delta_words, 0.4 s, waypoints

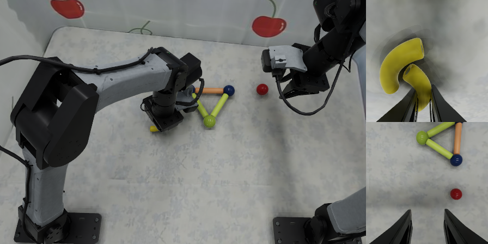R 228 521 315, -34 94 -2, -3 1 100, 41. L -69 677 287, -14 98 -10, 56 0 -83, 18. Camera 696, -1 92 40, 100 1 0

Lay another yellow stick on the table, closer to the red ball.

R left 69 down 24 away 27 cw 1 tipright 1 close 1 L left 27 up 118 near 17 tipaway 12 ccw 8 tipright 9 close 18
